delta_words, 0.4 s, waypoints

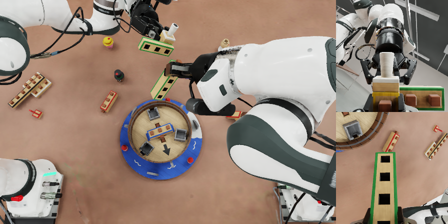R 11 465 271, -59 71 39, -80 -57 -17, 32. L -19 465 377, 40 -30 -86, -80 -57 -18, 31. Camera 849, 0 95 32, 100 0 0

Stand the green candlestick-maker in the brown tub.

R left 15 up 27 near 12 tipaway 4 cw 1 tipleft 1 close 32 L right 18 up 5 near 23 ccw 1 close 31
